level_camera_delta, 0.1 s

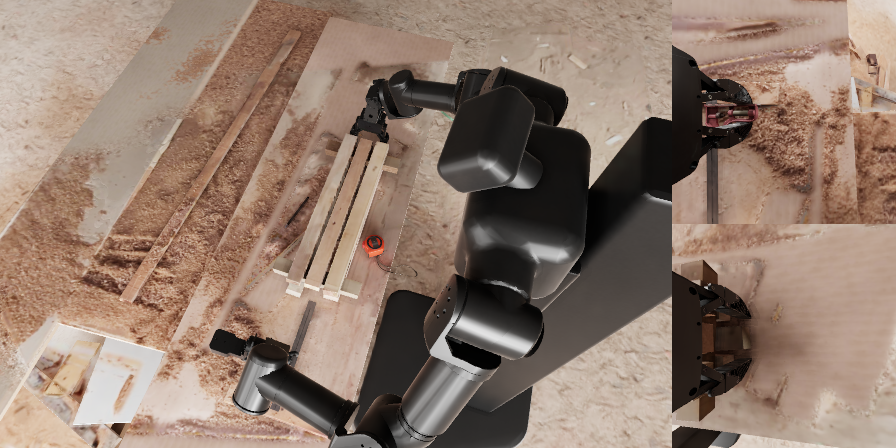R 108 1315 1067, -6 100 -2, 95 5 -31, 76. L -197 1281 295, -23 97 1, 28 6 96, 34. Camera 1329, 0 86 50, 100 0 0

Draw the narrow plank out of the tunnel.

R499500500500500500459 L500500501500502500466
